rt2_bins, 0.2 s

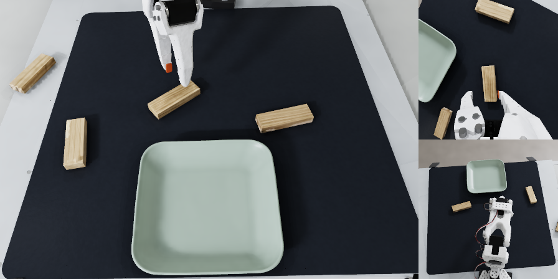R 214 -1 48, 31 -1 -95, -71 -67 -22, 37. Camera 495 96 327, -55 -12 -83, -17 99 -3

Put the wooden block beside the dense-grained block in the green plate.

0 130 126 124 125 134 135 171
